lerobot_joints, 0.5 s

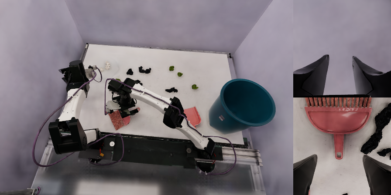R joints 65 145 143 -81 -11 -58, 208 141 72, -13 18 -98, 84 55 -1, 82. L joints 12 69 47 -8 -33 87, 311 505 236, 59 70 -41, -45 -14 -88, 42. Camera -161 19 947, 46 3 -89, 8 -100 1
{"right_j1.pos": 65.3, "right_j2.pos": 145.5, "right_j3.pos": 143.1, "right_j4.pos": -81.5, "right_j5.pos": -11.1, "right_j6.pos": -57.7, "right_grip.pos": 97, "left_j1.pos": 12.2, "left_j2.pos": 69.4, "left_j3.pos": 47.4, "left_j4.pos": -7.7, "left_j5.pos": -33.0, "left_j6.pos": 87.3, "left_grip.pos": 50}

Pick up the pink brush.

{"right_j1.pos": 65.7, "right_j2.pos": 144.3, "right_j3.pos": 136.9, "right_j4.pos": -77.9, "right_j5.pos": -9.1, "right_j6.pos": -56.8, "right_grip.pos": 98, "left_j1.pos": 12.2, "left_j2.pos": 68.7, "left_j3.pos": 47.1, "left_j4.pos": -7.1, "left_j5.pos": -34.1, "left_j6.pos": 87.0, "left_grip.pos": 50}
